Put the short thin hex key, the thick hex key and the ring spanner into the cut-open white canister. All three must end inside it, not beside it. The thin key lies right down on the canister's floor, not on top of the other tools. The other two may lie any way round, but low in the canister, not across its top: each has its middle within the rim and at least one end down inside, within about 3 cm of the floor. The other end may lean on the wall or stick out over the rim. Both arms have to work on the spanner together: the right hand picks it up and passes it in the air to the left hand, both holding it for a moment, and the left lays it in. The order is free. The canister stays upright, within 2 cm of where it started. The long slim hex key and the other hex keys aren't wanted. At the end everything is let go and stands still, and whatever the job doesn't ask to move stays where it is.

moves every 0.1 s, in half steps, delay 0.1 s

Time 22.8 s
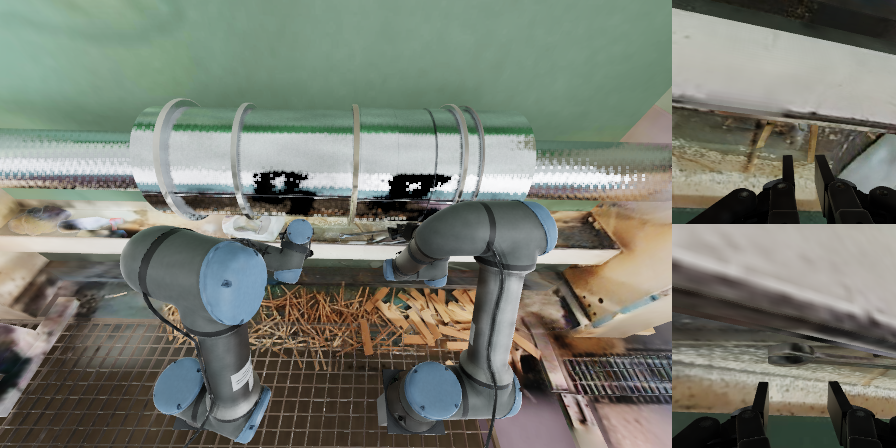C550 R566724434464562570411500455042 L463716415482581556403496475017

hold
hold
hold
L495514515502502500500
L488526528506502501500
L482546545508504502500
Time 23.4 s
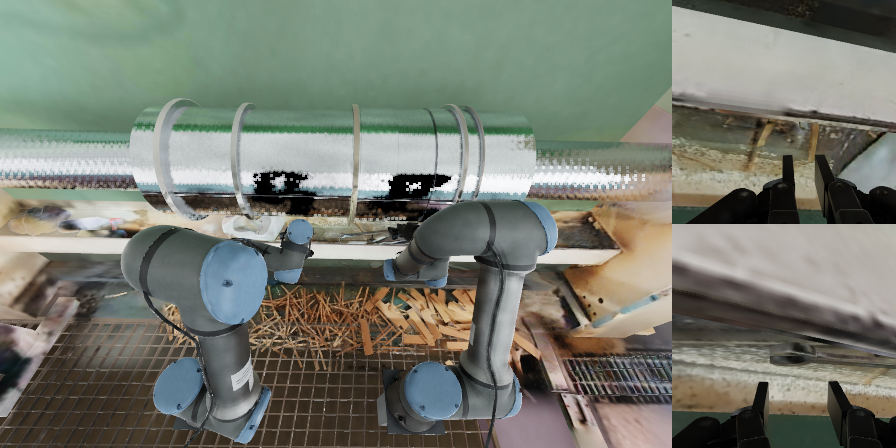C550 R567724434464562570411500455042 L462717417482580558403496475017

L479554549506502501500
L480558545
L482554535496498499500
R504512493491506494500 L487542522494498499500
R509524486484512490500 L490534516492498498500
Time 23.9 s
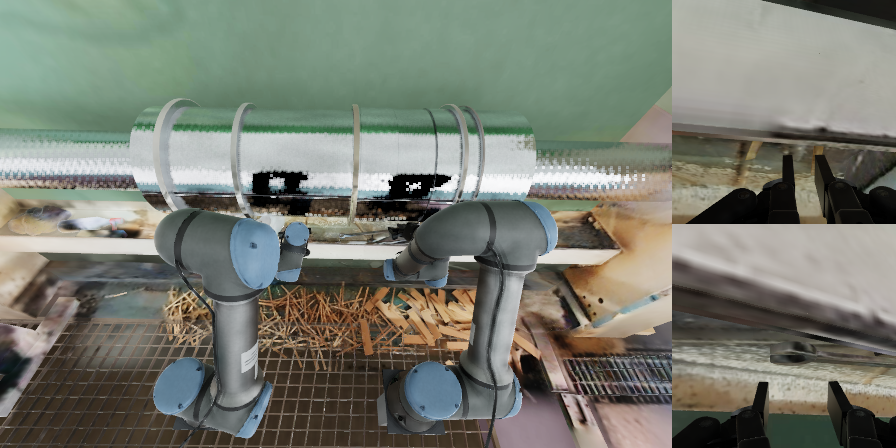C550 R567724434465562570411500455042 L459728426482579559403496475017

R505536485478514489500 L494524507494498499500
R502536492481510492500 L495522505
R496532499485506495500 L502514502
R495522503491504496500 L505512503498500500500
R495516503492502498500 L508508502
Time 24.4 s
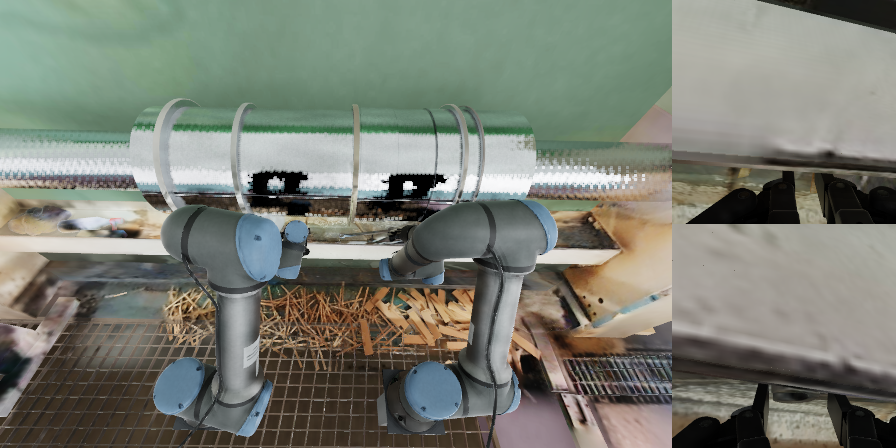C550 R568731432475573563407501462042 L458731427482580557403497475017

R495514503 L506510501
R498512502 L504512499496500499500
R498508502498502500500 L502514498
R498506500498502500460 L501514496496500499483
R498504500498500500460 L501514494496500499483
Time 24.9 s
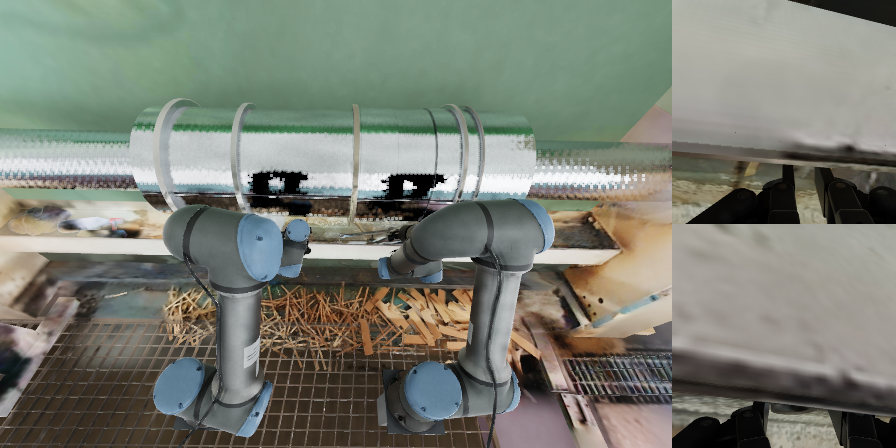C550 R567732433475575562407500463041 L459732428482581556403497474017

R498502500500500500460 L501514494496500499484
R498502500500500500472 L500510492
R500502500500500500472 L499510494
R500504498498500500472 L498510491
L499510494
